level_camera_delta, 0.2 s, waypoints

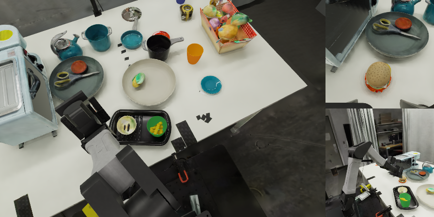R -273 659 238, -53 62 58, 74 0 67, 74. Camera 758, 0 91 40, 100 0 0

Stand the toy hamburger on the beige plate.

R501504501500500499500
